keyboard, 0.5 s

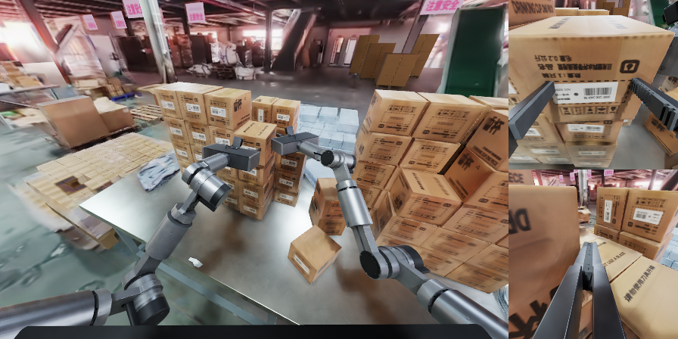R 101 320 706, -38 17 91, 92 -1 39, 0. L -22 316 578, 37 28 89, 92 -1 -38, 78. Base. Head 0 36. Camera 754, 0 58 81, 100 0 0

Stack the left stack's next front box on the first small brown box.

R> d6 r5 s3 i1 e1 l1 L> d4 r4 s3 x2
